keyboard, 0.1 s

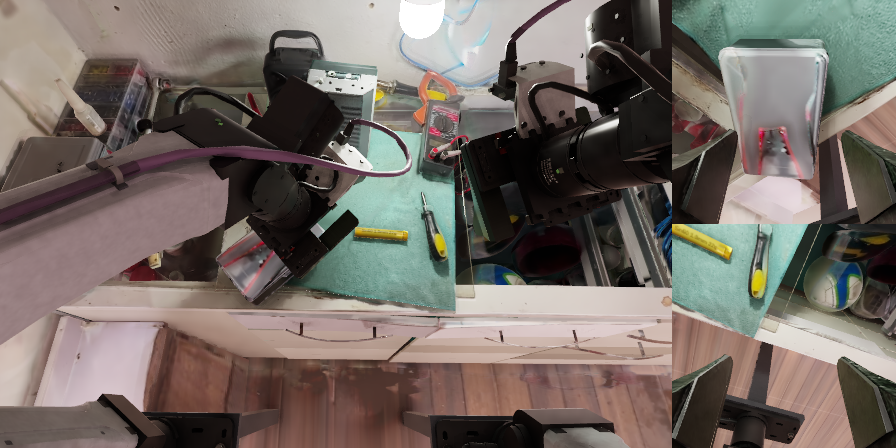R 200 389 197, -13 91 38, 95 0 32, 86. L -79 478 207, 13 95 27, 66 12 -74, 87. Camera 567, -2 90 43, 100 2 0

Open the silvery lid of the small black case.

-
